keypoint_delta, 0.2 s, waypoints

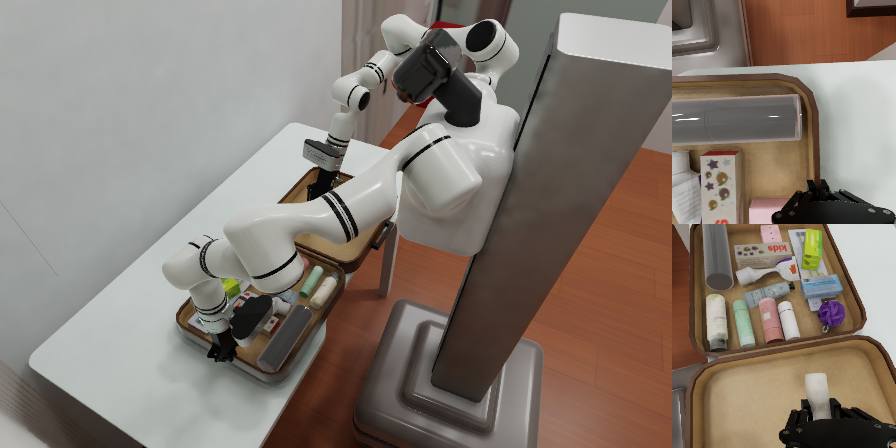R -51 790 832, -28 93 -26, -79 -6 61, 25. L -229 851 436, 0 100 0, -48 0 -88, 6. Camera 894, 0 71 70, 100 0 0

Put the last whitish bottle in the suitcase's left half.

R477500473487498506509499486 L500500500503500505497500495
